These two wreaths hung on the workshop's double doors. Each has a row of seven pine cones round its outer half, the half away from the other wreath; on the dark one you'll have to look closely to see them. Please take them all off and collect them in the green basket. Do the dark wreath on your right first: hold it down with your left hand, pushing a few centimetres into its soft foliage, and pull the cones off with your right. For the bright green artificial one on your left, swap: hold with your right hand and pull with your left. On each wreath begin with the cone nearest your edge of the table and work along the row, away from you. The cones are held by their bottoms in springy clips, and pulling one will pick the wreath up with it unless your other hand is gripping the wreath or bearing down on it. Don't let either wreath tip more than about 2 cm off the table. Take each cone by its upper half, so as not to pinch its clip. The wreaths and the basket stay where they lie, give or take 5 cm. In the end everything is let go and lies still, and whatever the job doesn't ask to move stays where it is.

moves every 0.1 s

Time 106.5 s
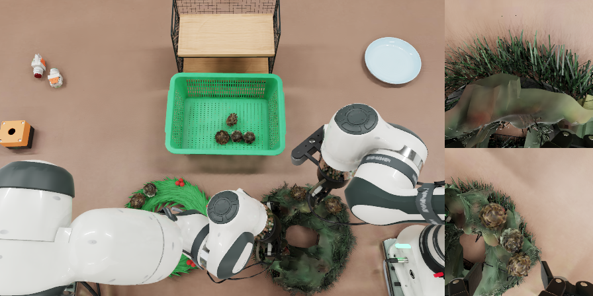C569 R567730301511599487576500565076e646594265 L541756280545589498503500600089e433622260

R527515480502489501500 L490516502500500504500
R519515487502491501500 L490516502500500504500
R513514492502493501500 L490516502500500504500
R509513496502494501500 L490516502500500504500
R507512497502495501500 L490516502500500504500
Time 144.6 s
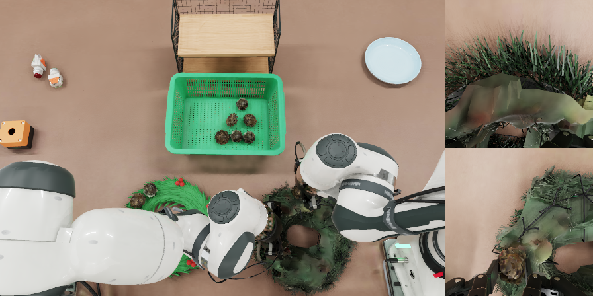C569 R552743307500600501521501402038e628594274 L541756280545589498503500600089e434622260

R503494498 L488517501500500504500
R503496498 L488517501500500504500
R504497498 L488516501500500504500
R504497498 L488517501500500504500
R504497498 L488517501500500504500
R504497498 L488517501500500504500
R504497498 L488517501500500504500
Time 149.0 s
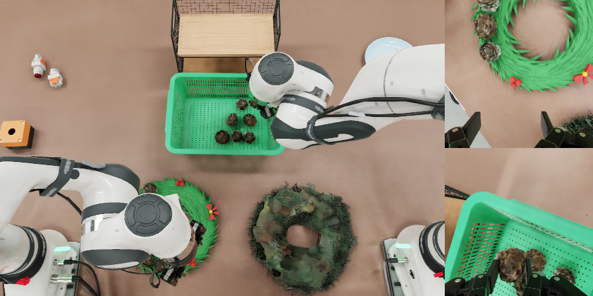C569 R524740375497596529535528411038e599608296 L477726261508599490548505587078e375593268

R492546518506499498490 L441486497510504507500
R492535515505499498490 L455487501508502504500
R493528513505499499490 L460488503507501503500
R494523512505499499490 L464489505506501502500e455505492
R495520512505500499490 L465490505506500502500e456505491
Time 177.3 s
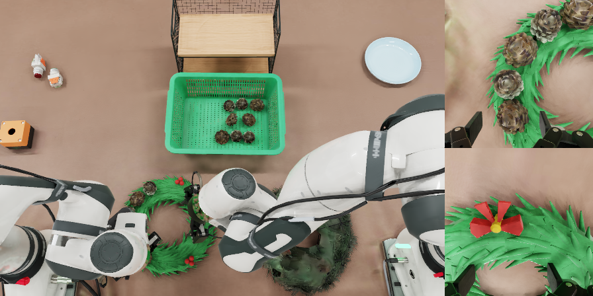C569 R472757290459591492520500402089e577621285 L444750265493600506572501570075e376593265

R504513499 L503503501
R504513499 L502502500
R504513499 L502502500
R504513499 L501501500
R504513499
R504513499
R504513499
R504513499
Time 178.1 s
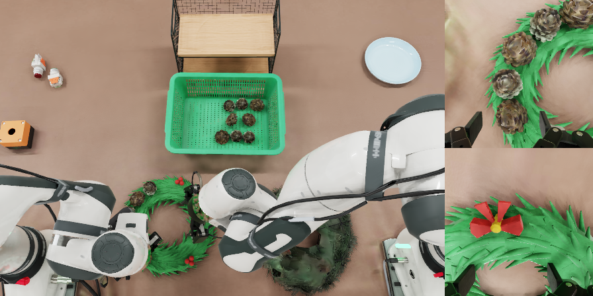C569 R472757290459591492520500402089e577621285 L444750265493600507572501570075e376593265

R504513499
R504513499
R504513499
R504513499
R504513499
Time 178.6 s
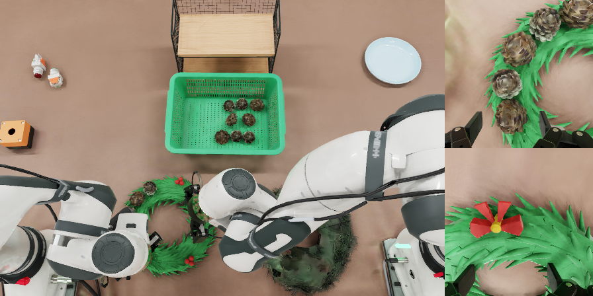C569 R472757290459591492520500402089e577621285 L444751265493599507571500570075e377593265

R504513499
R504513499
R504513499
R504513499 L500500500500500500460
R504513499 L500500500500500500460
R504513499 L500500500500500500460
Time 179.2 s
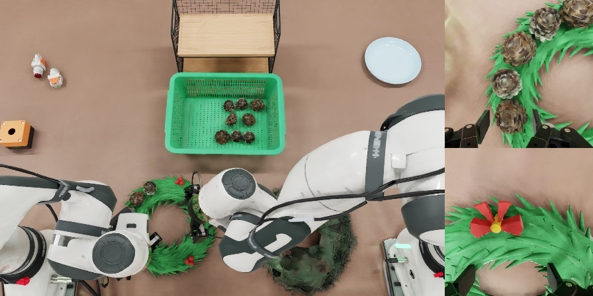C569 R472757290459591492520500402089e577621285 L445751265493599507571500570050e377593265

R504513499 L500500500500500500460
R504513499 L500500500500500500460
R504513499e495506500 L499497500500499500461e496500500
R504513499e495506500 L499497500500500500461
R504513499 L499497500500500500461
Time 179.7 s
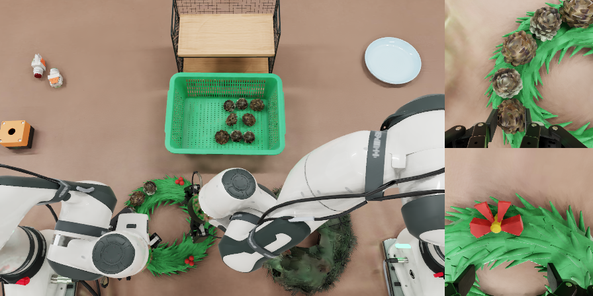C569 R472757290459591492519500402089e577621285 L445751265493599507571500570039e377593265

R504513499 L499497500
R504513499 L499497500
R504513499 L499497500
R504513499 L499497500
R504513499 L499494500
R504513499 L498490500
R504513499 L498486500
R504513499 L497482500
R504513499 L498483501
R504513499 L498485500
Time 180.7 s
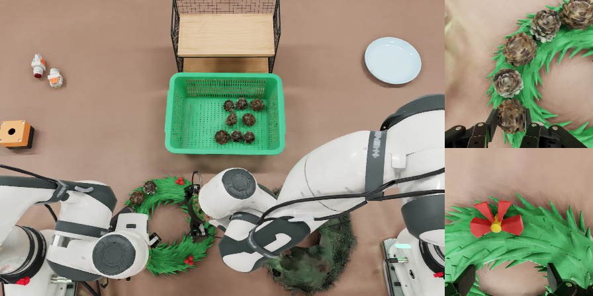C569 R472757290459591492519500402089e577621285 L444749265491599508572501570039e375593265

R504513499 L499487500
R504513499 L500489499
R504513499 L498491499
R504513499 L496493498
R504513499 L495495498
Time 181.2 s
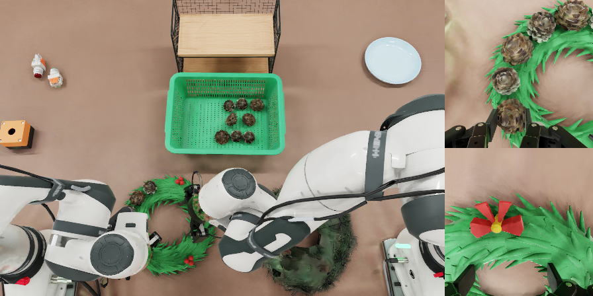C569 R472757290459591492519500402089e577621285 L445748265493599508572499570039e373593265

R504513499 L495495498
R504513499 L495495498
R504513499 L495495498
R504513499 L495495498
R504513499 L495495498
R504513499 L495495498
R504513499 L496496498
R504513499 L497498499
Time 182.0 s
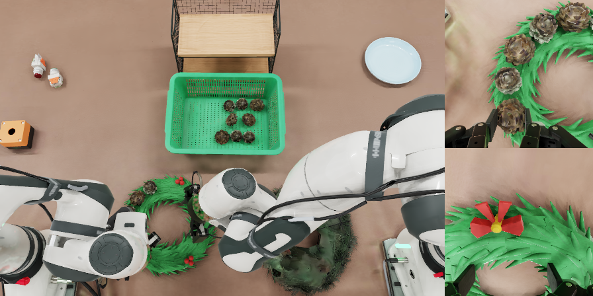C569 R472757290459591492519500402089e577621285 L445746265493599508571500570039e371593265

R504513499 L497500500
R504513499 L497501500
R504513499 L497501500
R504513499 L497501500
R504513499 L497501500
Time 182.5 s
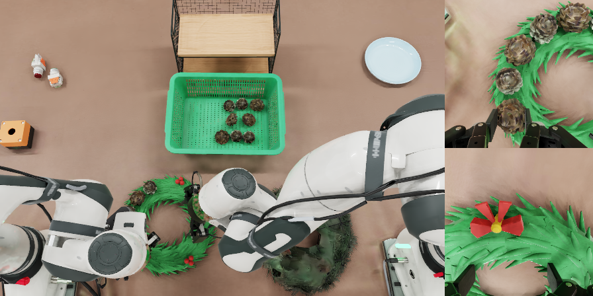C569 R472757290459591492519500402089e577621285 L444746265493599508571500570038e370593265

R504513499 L498501500
R504513499
R504513499
R504513499
R504513499
R503514499 L501488504
R502516499 L503475508
R502516499 L510470520
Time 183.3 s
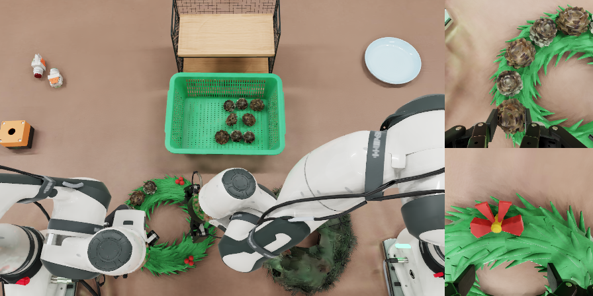C569 R472757290459591492519500402089e577621285 L444744266492599507572501570038e368593265

R502516499 L517468530
R502516499 L520472535
R502516499 L521479541
R502516499 L522484546
R502516499 L522488547
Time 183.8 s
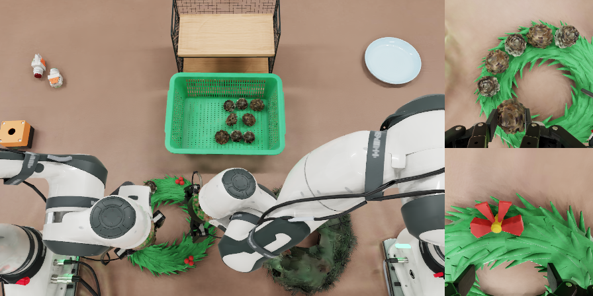C569 R472757290459591492519500402089e577621285 L450734277495600504571501570038e361594266

R502516499 L523490550503500502490
R502516499 L524492552503500503490
R502516499 L524496551503500503490
R502516499 L526498553503501504490
R502516499 L526501554504501504490
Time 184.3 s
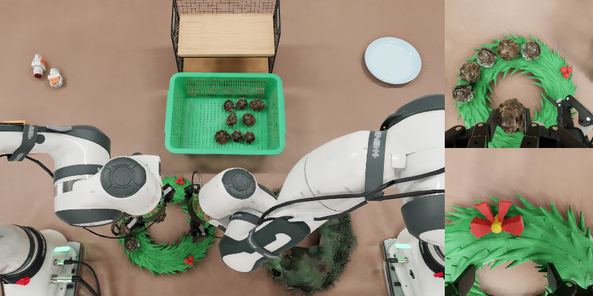C569 R472757290459591492519500402089e577621285 L457728291497600504571500571038e363594267

R502516499 L526502553504501505490
R502516499 L526502554503501504490
R502516499 L526502555503501504490
R502516499 L525502555503501504490
R502516499 L525502555503501504490
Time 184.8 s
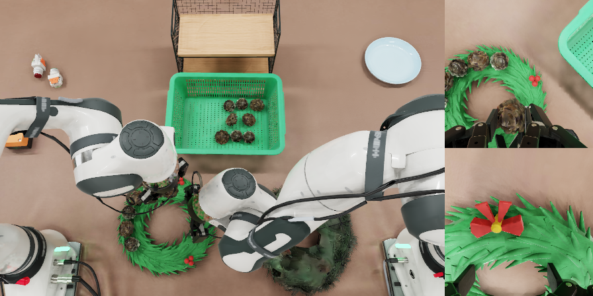C569 R472757290459591492519500402089e577621285 L464724306497600504571499570038e372593271

R502516499 L525502556502501504490
R502516499 L524502554502501504490
R502516499 L525503554501501504490
R502516499 L526503554501500504490
R502516499 L526504551500500503490
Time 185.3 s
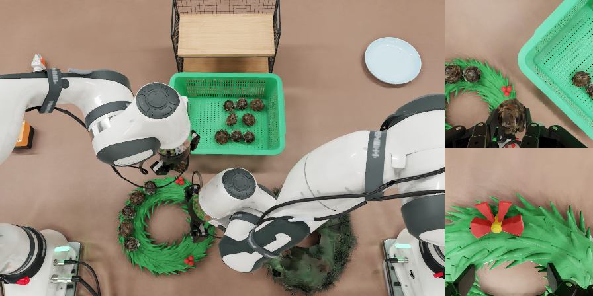C569 R472757290459591492519500402089e577621285 L471720323498600504573498569038e380594274

R502516499 L527505551500500503490
R502516499 L527506552499500503490
R502516499 L526506551499500503490
R502516499 L527507552500500503490
R502516499 L527508553500500503490
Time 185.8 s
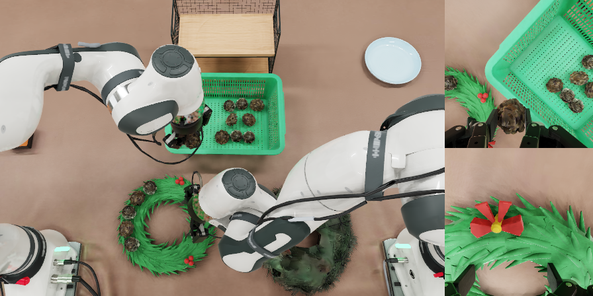C569 R472757290459591492519500402089e577621285 L479716338500600503573498568038e389596279

R502516499 L526509551500500503490
R502516499 L526516552499500503490
R502516499 L526522554499500503490
R502516499 L525527552499500503490
R502516499 L523538549499500504490
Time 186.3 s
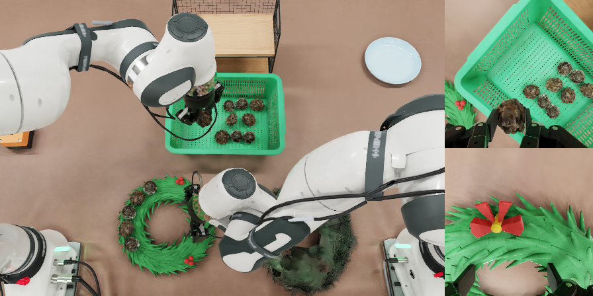C569 R472757290459591492519500402089e577621285 L486715353501600502574498567038e399600284

R502516499 L522548544499500504490
R502516499 L520552539499500503490e553534525
R502516499 L519559535e550535523
R502516499 L518562533501500501490
R502516499 L517562530503500500490
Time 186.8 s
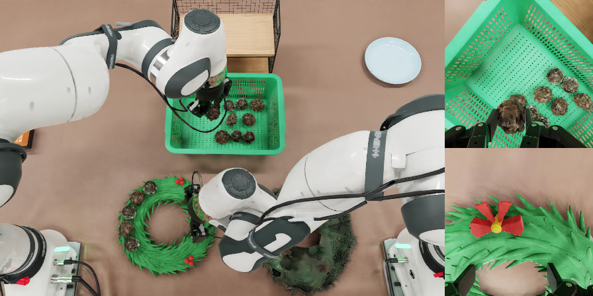C569 R472757290459591492519500402089e577621285 L490726361501600499574500567038e410607290

R502516499 L515564525
R502516499 L510564521502500500490
R502516499 L507561518
R502516499 L505552516
R502516499 L505547513
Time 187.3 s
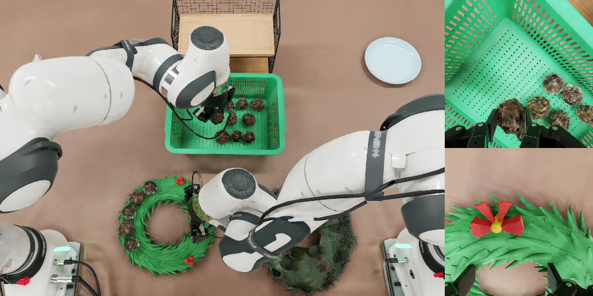C569 R472757290459591492519500402089e577621285 L493742366502600501575498567038e418614294

R502516499 L505543511
R502516499 L505540510
R502516499 L504539510
R502516499 L504537510
R502516499 L503536509
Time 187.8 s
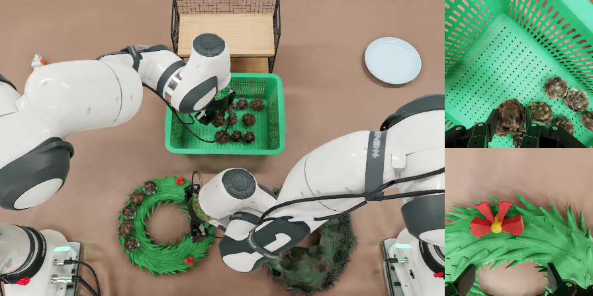C569 R472757290459591492519500402089e577621285 L494748366502600501575498567038e421617296

R502516499 L503532509
R502516499 L501530507500500501514
R502516499 L499529505499500502513
R502516499 L497528503498500503513
R502516499 L497527504499500503509
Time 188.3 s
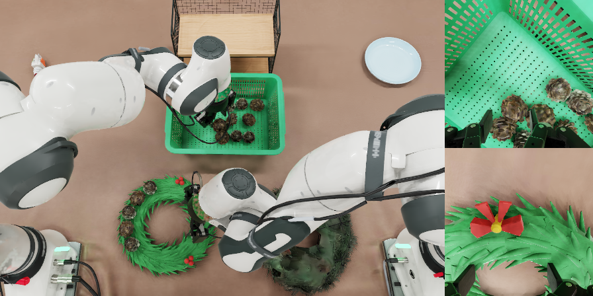C569 R472757290459591492519500402089e577621285 L493750366502600500575498566051e422618296

R502516499 L498526504
R502516499 L498525504
R502516499 L498525504
R502516499 L498525504
R502516499 L498525504
R502516499 L498525504
R502516499 L498525504
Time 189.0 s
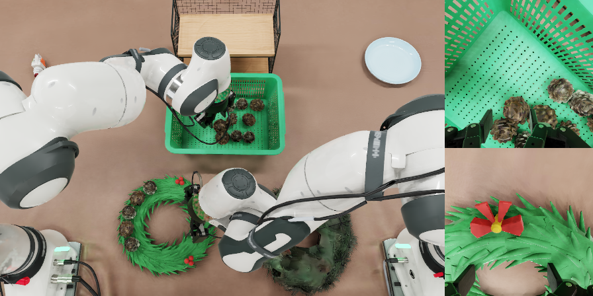C569 R472757290459591492519500402089e577621285 L493752366501600500575499566051e422619297

R502516499 L499523505
R502516499 L500518506
R502516499 L500511505
R502516499 L501505503
R502516499 L500501502
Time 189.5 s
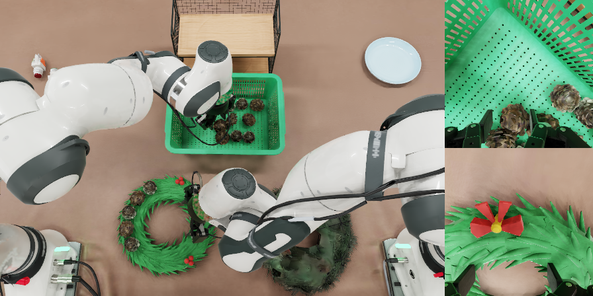C569 R472757290459591492519500402089e577621285 L493757367500600499575501567051e424622299

R502516499
R502516499
R502516499 L498501501
R502516499 L498501500
R502516499 L498501500
R502516499 L498501500
R502516499 L498501500
R502516499 L498501500
R502516499 L498501500
R502516499 L498486500
R502516499 L498471500
R502516499 L495450496
R502516499 L490432490
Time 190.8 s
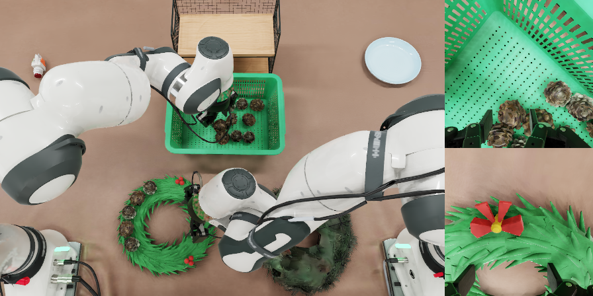C569 R472757290459591492519500402089e577621285 L494751367501600500576500566051e422619298

R502516499 L479426479
R502516499 L469427468
R502516499 L461445457
R502516499 L458462451
R502516499 L457475451
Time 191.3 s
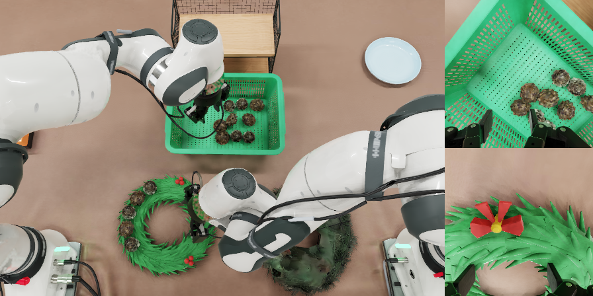C569 R472757290459591492519500402089e577621285 L487730359500600500576500565051e409606290

R502516499 L457486452499498501506
R502516499 L459491454500498501506
R502516499 L461494456501498500505
R502516499 L462495456
R502516499 L462495455502499500500
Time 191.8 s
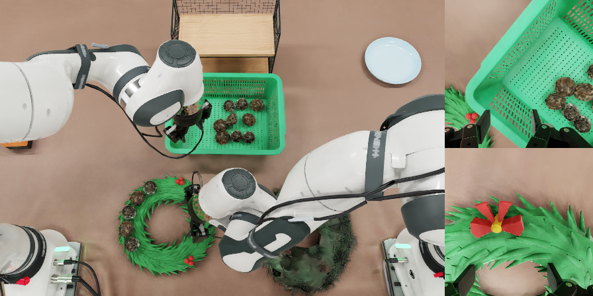C569 R472757290459591492519500402089e577621285 L475729344498600499576502565057e397599283

R502516499 L463494455502499501500
R502516499 L464493455503499501505
R502516499 L466493454503499500505
R502516499 L467494454503499500505
R502516499 L468494452502499500500
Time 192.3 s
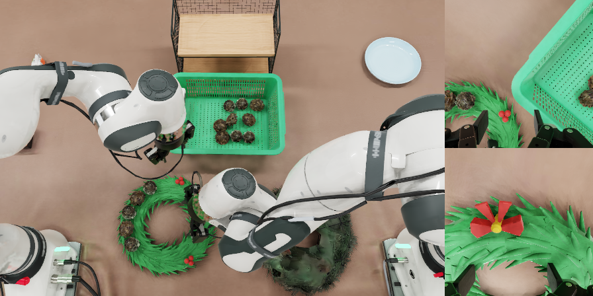C569 R472757290459591492519500402089e577621285 L463729329493600501577504564062e384595277

R502516499 L468494452502500500500
R502516499 L470494453503500500500
R502516499 L470495452503500501506
R502516499 L470495451503500501505
R502516499 L471495452503500501505
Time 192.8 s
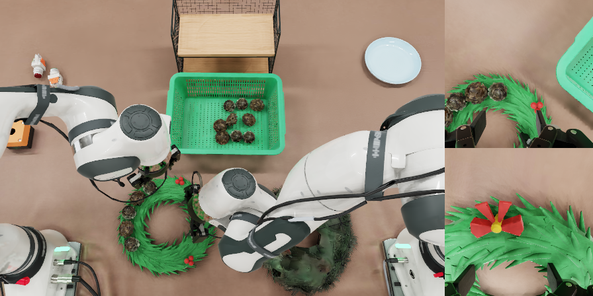C569 R472757290459591492519500402089e577621285 L454730314490599504578505562067e373593272

R502516499 L471494451503500501500
R502516499 L470493451503499502500
R502516499 L471493451503499502500e452505490
R502516499 L472493451503500502505e454506492
R502516499 L474495451503500502505
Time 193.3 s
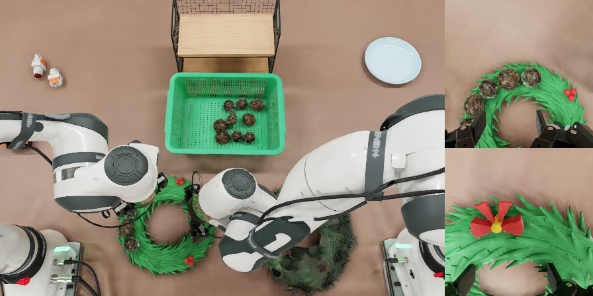C569 R472757290459591492519500402089e577621285 L446730297486599507579506561069e362594268

R502516499 L475496452503500502505
R502516499 L476500453503500502500
R502516499 L477505452
R502516499 L478508452501499501500
R502516499 L480518458500499501500
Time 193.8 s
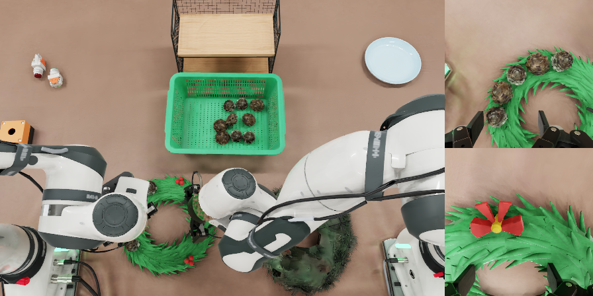C569 R472757290459591492519500402089e577621285 L439733281483598512580507559072e357594266

R502516499 L484524466
R502516499 L489527473500498500500
R502516499 L492527478499497500500
R502516499 L495526482499497501500
R502516499 L498524486498497501500
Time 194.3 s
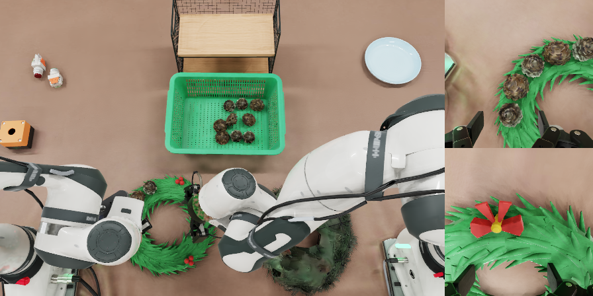C569 R472757290459591492519500402089e577621285 L436741275483598514581506558072e361594266

R502516499 L499521489498497501500
R502516499 L500518492499497500500
R502516499 L500515493499497500500
R502516499 L500513495
R502516499 L500513496
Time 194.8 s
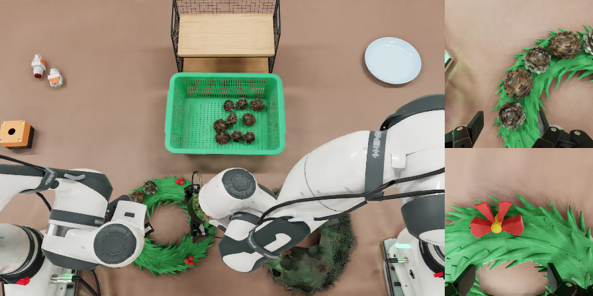C569 R472757290459591492519500402089e577621285 L436746273482598512581508559072e369593266

R502516499 L501512497
R502516499 L500510498
R502516499 L500507499
R502516499 L500505499
R502516499 L501503500
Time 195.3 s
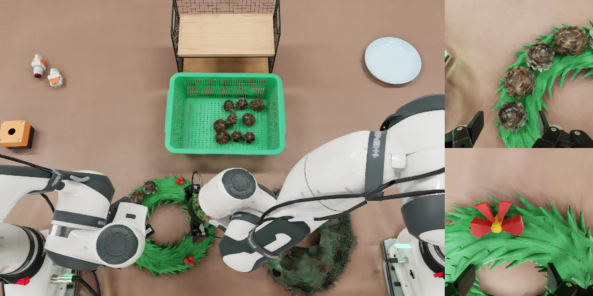C569 R472757290459591492519500402089e577621285 L435749272481598511580509559072e372593266

R502516499 L501502500
R502516499 L501502500
R502516499 L501502500
R502516499 L501502500
R502516499 L501502500
R502516499
R502516499
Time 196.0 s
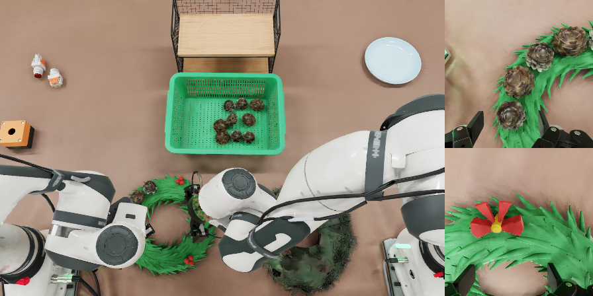C569 R472757290459591492519500402089e577621285 L436749272482598512580508560072e372593266

R502516499
R502516499
R502516499
R502516499
R502516499
R502516499 L500499500500500500460
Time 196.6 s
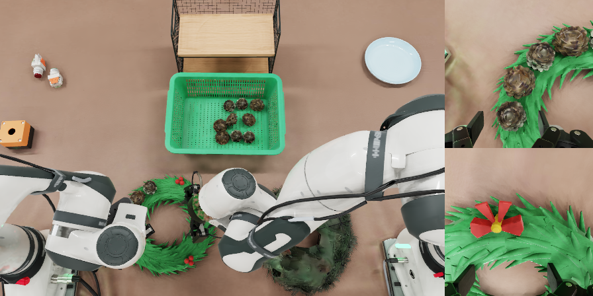C569 R472757290459591492519500402089e577621285 L436749272482598512579508560072e373593266

R502516499 L500499500500500500460
R502516499 L500499500500500500460
R502516499 L500499500500500500460
R502516499 L500499500500500500460
R502516499 L500499500500500500468
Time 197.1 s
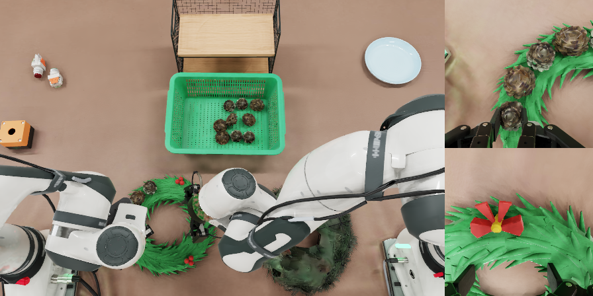C569 R472757290459591492519500402089e577621285 L436749272482598512579508560030e373593266

R502516499 L500499500500500500470
R502516499 L500499500500500500470
R502516499 L500499500500500500470
R502516499
R502516499
R502516499
R502516499
R502516499 L500495500
R502516499 L499491500
R502516499 L499488500
R502516499 L498484500
R502516499 L498484500
R502516499 L498484500
R502516499 L499486499
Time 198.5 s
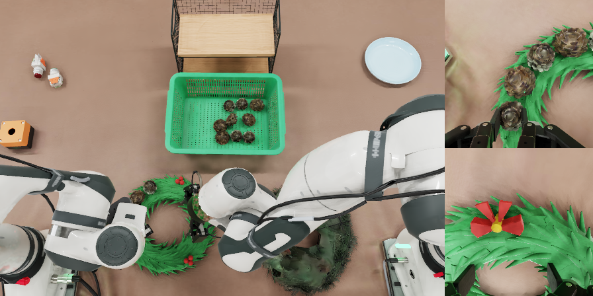C569 R472757290459591492519500402089e577621285 L435748273481597512579508561030e372593266

R502516499 L499487499
R503516499 L499488498
R503516499 L499488498
R503516499 L500488498
R503516499 L499488498
R503516499 L500488498
R503516499 L499488498
R503516499 L500488498
R503516499 L500488498
R503516499 L499488498
R503516499 L499488498498510501490
R503516499 L499488498496520502490
R503516499 L500488499495523502490
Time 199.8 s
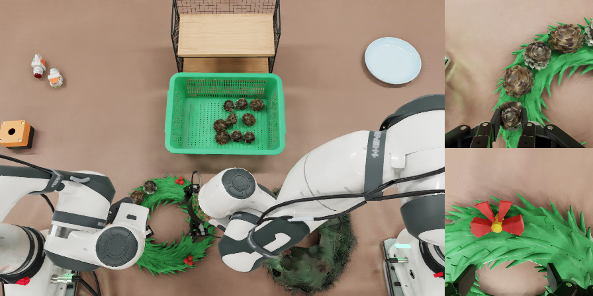C569 R471757290459591492519500402089e577621285 L435748273481597512584510553030e371593266

R503516499 L500488499495522502490
R503516499 L500489499499501499490
R503516499 L499490499503480497490
R503516499 L498492499506464495490
R503516499 L497492499508457495490
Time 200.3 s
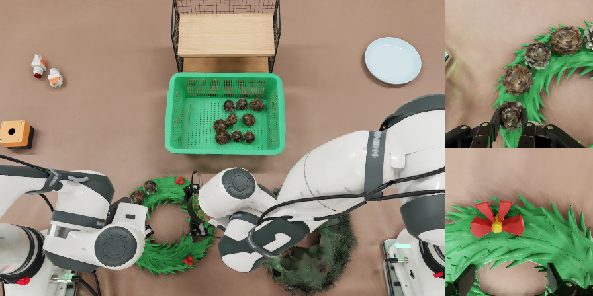C569 R471757290459591492519501402089e577621285 L436747272482598513577506563030e370593266

R503516499 L496493500504473497490
R503516499 L496493500501491499490
R503516499 L496493499497509502490
R503516499 L496493499495520503490
R503516499 L496493499495518503490
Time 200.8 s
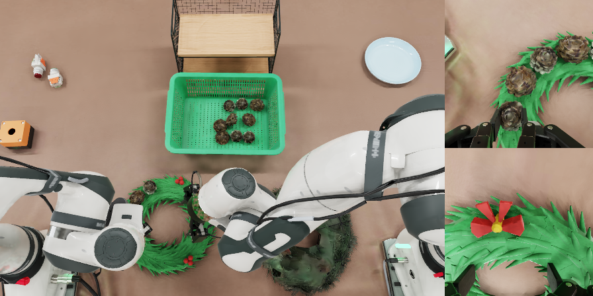C569 R471757290459591492519501402089e577621285 L436747273482597513574505567030e370593266

R503516499 L496493499496512502490
R503516499 L496493499497506501490
R503516499 L496493499498503501490
R503516499 L496493498498502501490
R503516499 L496493498498502501490
R503516499 L497493498498502501490
R503516499 L497493498498502501490
R503516499 L497493499498502501490
R503516499 L497493499498502501490
R503516499 L497493499
R503516499 L497493499
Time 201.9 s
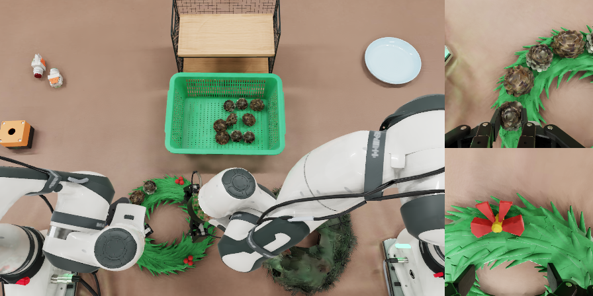C569 R471757290459591492519501402089e577621285 L436747273482597513578506562030e370593266

R503516499 L497493499
R503516499 L498493498
R503516499 L499494498
R503516499 L500496497
R503516499 L499498497
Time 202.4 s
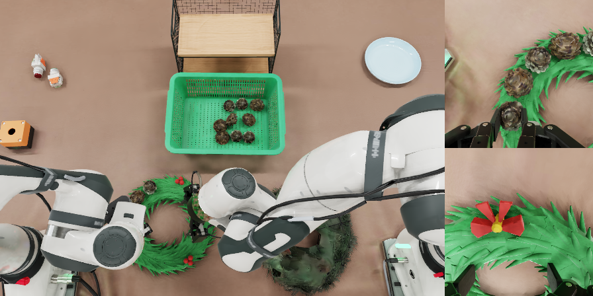C569 R471757290459591492519501402089e577621285 L436745273482597513580507560030e368593266

R503516499 L498500497
R503516499 L498500497
R503516499 L498500497
R503516499 L498500497
R503516499 L498500497
R503516499 L498500497
R503516499 L499500497
R503516499 L499500498
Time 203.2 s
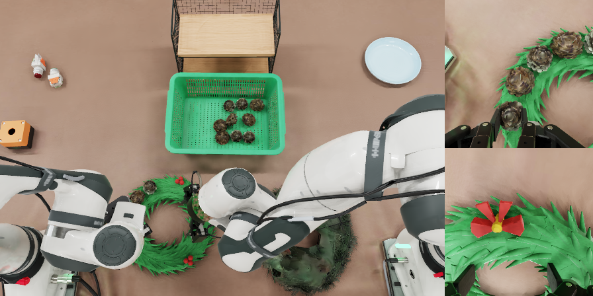C569 R471757290459591492519501402089e577621285 L435745273481597512579508560030e367593266

R503516499
R503516499
R503516499
R503516499 L500487501
R503516499 L501473503
R503516499 L512459515
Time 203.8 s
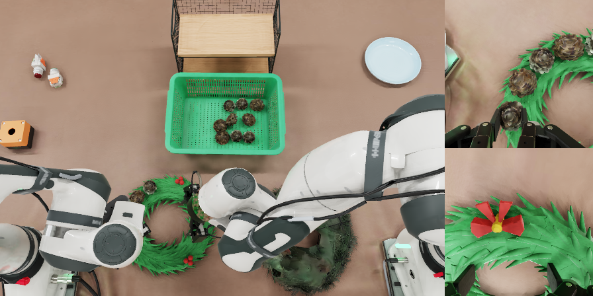C569 R471757290459591492519501402089e577621285 L435742273480597512579509560030e364594266

R503516499 L523451527
R503516499 L530458535
R503516499 L532469541
R503516499 L530481542
R503516499 L530490546
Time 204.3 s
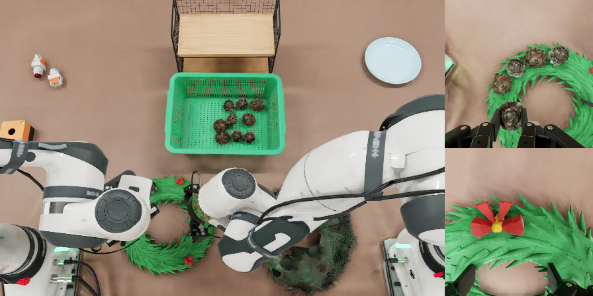C569 R471757290459591492519501402089e577621285 L444727282484598509579508561030e356595267

R503516499 L531496549503500502490
R503516499 L532500549504501503490
R503516499 L533503552504501504490
R503516499 L534504553504501504490
R503516499 L533505553505501504490
